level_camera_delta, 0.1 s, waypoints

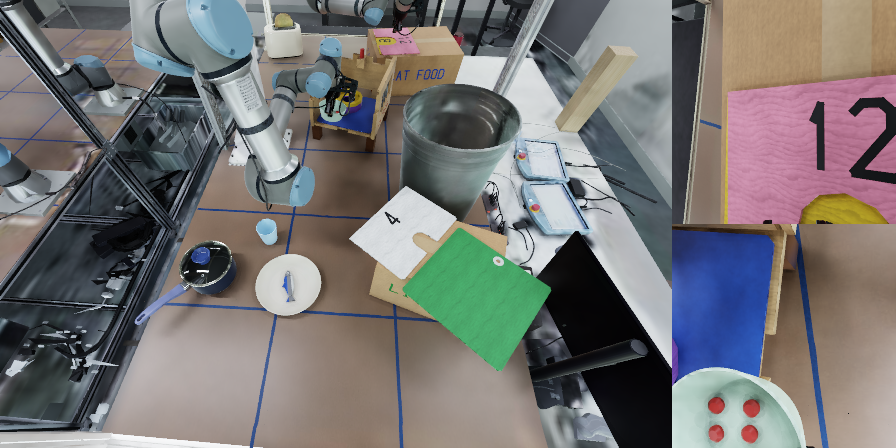R -25 777 1110, -6 97 23, -20 21 -96, 3. L 309 704 1756, -5 81 58, 8 59 -81, 30. Camera 991, 0 82 57, 100 0 0

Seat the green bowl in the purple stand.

R535472606498524496497 L500500500500500500501
